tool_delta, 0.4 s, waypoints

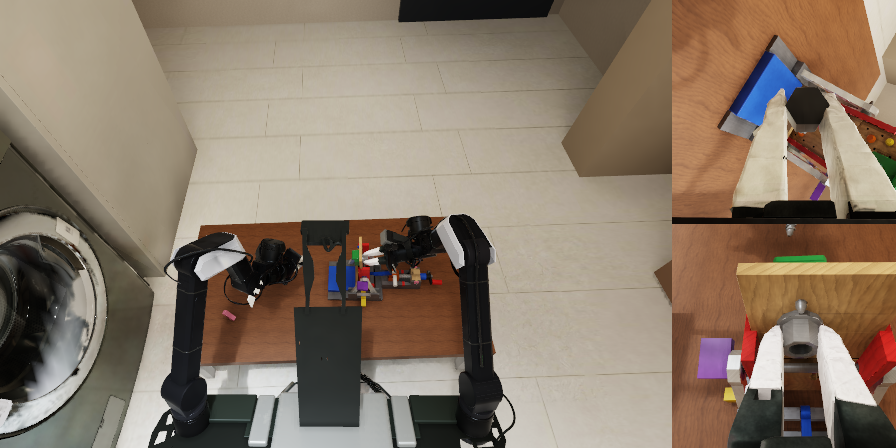R 78 994 560, -94 35 2, 3 0 100, 20. L -135 1025 567, 40 68 62, 46 -73 50, 22. Camera 1455, -2 82 57, 100 2 0

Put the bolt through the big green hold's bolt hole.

R500500500500500500480 L439548513490484449478
